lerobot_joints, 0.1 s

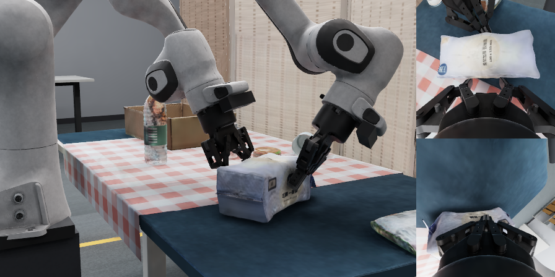R joints -7 37 -13 -101 3 103 -9, 472 -421 69, -56 12 -82, -71 -57 40, 1. L joints -42 37 -8 -116 22 178 -49, 417 -302 57, 24 -36 -90, -90 -43 -7, 69. Camera -100 -1127 319, 46 87 -19, 88 -47 0
{"right_j1.pos": -7.0, "right_j2.pos": 37.0, "right_j3.pos": -12.9, "right_j4.pos": -101.3, "right_j5.pos": 3.2, "right_j6.pos": 102.7, "right_j7.pos": -9.4, "right_grip.pos": 1, "left_j1.pos": -42.2, "left_j2.pos": 36.9, "left_j3.pos": -8.0, "left_j4.pos": -115.6, "left_j5.pos": 22.0, "left_j6.pos": 177.7, "left_j7.pos": -48.9, "left_grip.pos": 81}

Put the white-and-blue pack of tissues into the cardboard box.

{"right_j1.pos": -5.0, "right_j2.pos": 32.9, "right_j3.pos": -12.7, "right_j4.pos": -107.1, "right_j5.pos": 3.1, "right_j6.pos": 104.4, "right_j7.pos": -7.0, "right_grip.pos": 0, "left_j1.pos": -41.6, "left_j2.pos": 38.5, "left_j3.pos": -9.5, "left_j4.pos": -111.7, "left_j5.pos": 21.2, "left_j6.pos": 175.5, "left_j7.pos": -48.5, "left_grip.pos": 81}
